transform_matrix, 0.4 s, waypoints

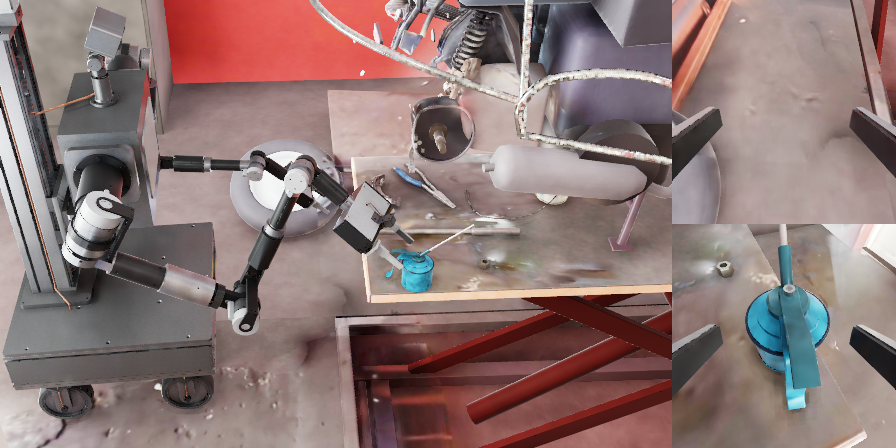R 735 -404 81, 72 -33 -61, -42 -91 0, 82. L 631 426 -395, 72 3 -69, 2 -100 -2, 82. Base. Camera 435 -1813 1297, 8 78 -62, 99 -11 0
right matrix: 0.553 -0.423 0.717 0.735 -0.261 -0.906 -0.333 -0.404 0.791 -0.003 -0.612 0.081; gripper: 0.082
left matrix: 0.693 0.022 0.721 0.631 0.002 -1.000 0.028 0.426 0.721 -0.017 -0.692 -0.395; gripper: 0.082
base: 0.000 0.000 0.000

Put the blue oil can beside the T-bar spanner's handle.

right matrix: 0.553 -0.424 0.717 0.765 -0.264 -0.906 -0.332 -0.417 0.790 -0.006 -0.613 0.050
left matrix: 0.693 0.022 0.720 0.631 0.002 -1.000 0.028 0.426 0.721 -0.018 -0.693 -0.395
